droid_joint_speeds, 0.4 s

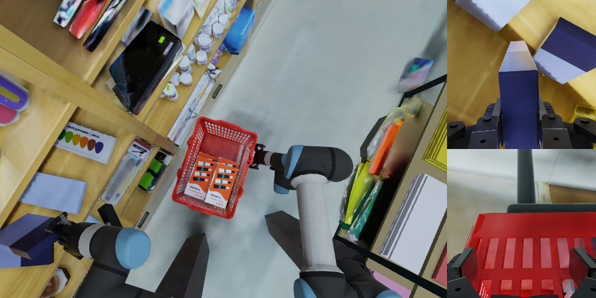R joints -199 26 74 -202 -52 109, 514 -180 -571, 35 53 -77, -83 55 1, 73. L joints -213 -100 137 -100 -33 27, 411 447 193, 24 84 -48, -89 0 -45, 21. Camera 431 -7 889, 10 -3 -99, -27 -96 0

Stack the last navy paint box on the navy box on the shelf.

[0.00, 0.00, 0.00, 0.00, 0.00, 0.00, 0.14, 0.35, 0.56, 0.20, -0.95, 0.39, -0.85, 1.00]
